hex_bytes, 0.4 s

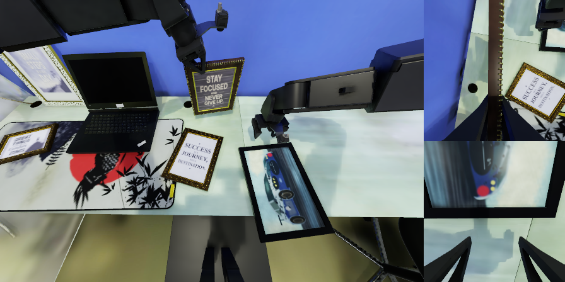R 211 439 280, 2 99 -13, -100 1 -9, 69. L -35 223 388, 32 93 17, 18 12 -98, 15. Base. Camera 495, -1 86 50, 100 1 0

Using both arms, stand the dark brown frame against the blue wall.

8008008008008008004C9A367268F184F8208E7FFF80080080A
